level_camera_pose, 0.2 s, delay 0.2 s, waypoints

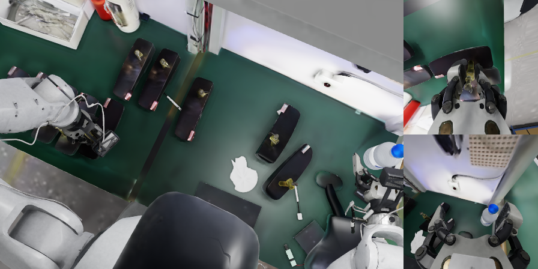R 429 957 104, 16 25 95, 99 1 -17, 120. L -313 1130 179, 15 97 -20, -66 -5 -75, 15. Camera 1227, 0 99 16, 100 0 0
R607739276516525595599501483120 L422782295515597480434495425015

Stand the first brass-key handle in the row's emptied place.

R607739276516525595599501483117 L422783295515597480434495425000
